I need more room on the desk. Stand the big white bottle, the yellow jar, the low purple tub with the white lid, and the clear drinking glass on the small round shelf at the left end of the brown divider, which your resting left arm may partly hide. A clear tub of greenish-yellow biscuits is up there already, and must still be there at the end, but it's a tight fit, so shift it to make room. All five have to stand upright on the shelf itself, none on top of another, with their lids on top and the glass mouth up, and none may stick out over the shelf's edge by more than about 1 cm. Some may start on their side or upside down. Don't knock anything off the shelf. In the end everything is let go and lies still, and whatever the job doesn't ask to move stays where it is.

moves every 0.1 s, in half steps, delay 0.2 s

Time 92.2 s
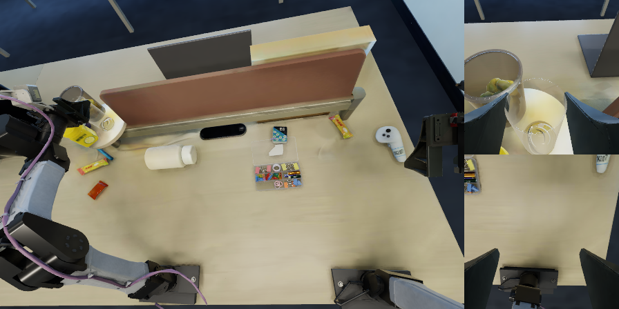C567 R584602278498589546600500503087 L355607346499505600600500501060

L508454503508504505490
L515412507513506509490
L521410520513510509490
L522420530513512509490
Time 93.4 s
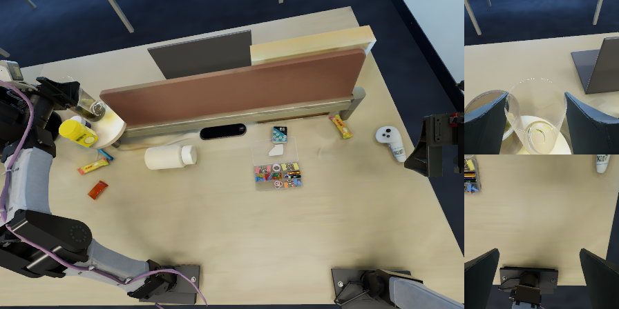C567 R584602278498589546600500503087 L357593352504500600600503496060

L497548510492502495490
L497548510492502495490
L499548510492502495490
L499548512492502495490
L499544510492502495490
L499542508494502498490
L499538508494502498490
L499536508494502498490
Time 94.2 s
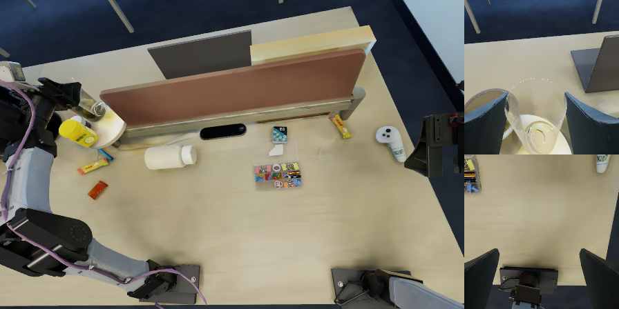C567 R584602278498589546600500503087 L357594353504501600600503496060

L499534508
L499534508
L499534508
L499534508
L500532506
L502522504
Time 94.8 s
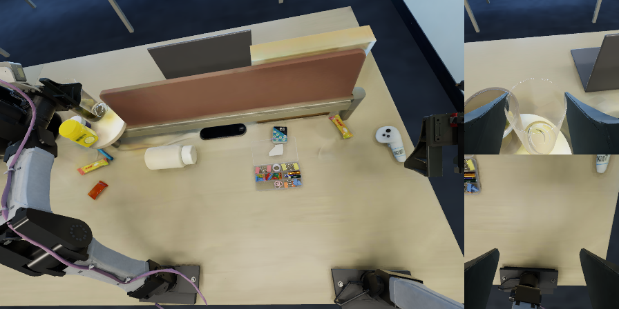C567 R584602278498589546600500503087 L357597353504503600600502496060

L502510502
hold
L504498500
L504498500
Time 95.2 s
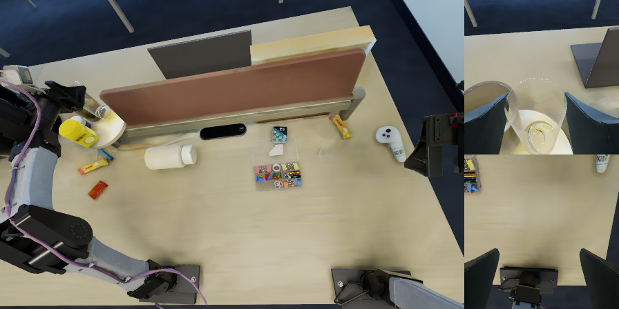C567 R584602278498589546600500503087 L356599354505504600600501495060

L504498500
L504498500
L504498500
hold
L503498518504500502490
L503498538506498502490
L502508546
L500506546
L494512530502496500490
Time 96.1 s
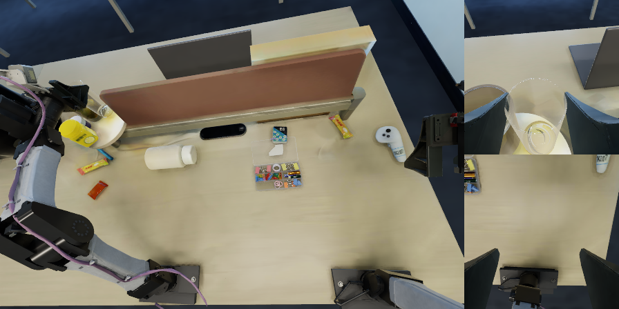C567 R584602278498589546600500503087 L358603358507504600600501493060

L489518517502494500490
L487512511502494500490
L489518509500494498490
L489546507492494495490
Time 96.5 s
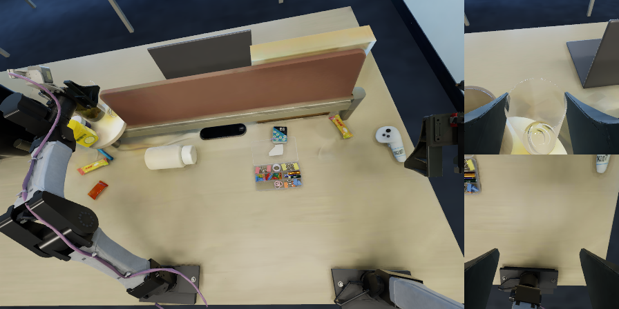C567 R584602278498589546600500503087 L359607361508504600600501492060

L489576509485494491490
L490538501492494495490
L490500495498496498490
L490500497
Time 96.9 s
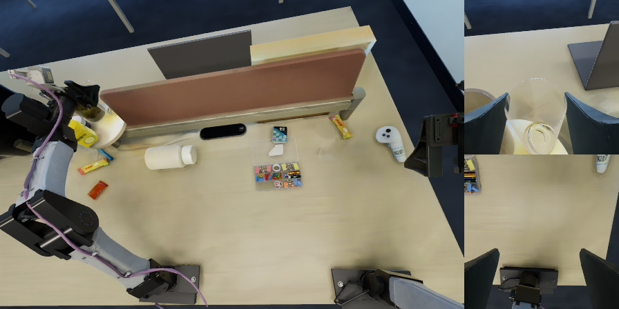C567 R584602278498589546600500503087 L359607362508503600600501492060

L490502497
L490502497
L490502497
L492502497
L492502497
L492502497
L494502498
L494502498
L494502498
L494502498
L494502498
L494502500
L496500500
L496500500
